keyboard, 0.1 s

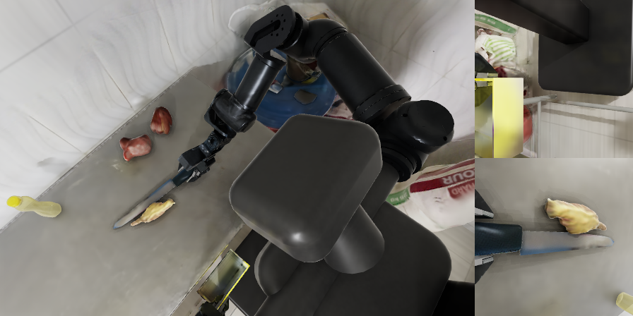R -181 806 280, -62 72 -31, -64 -24 73, 41. L -43 819 -117, 32 87 38, -77 0 64, 3. Camera 833, 0 92 39, 100 0 0

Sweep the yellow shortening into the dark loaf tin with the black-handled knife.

R> d6 s4 q2 x41 L> f5 x3
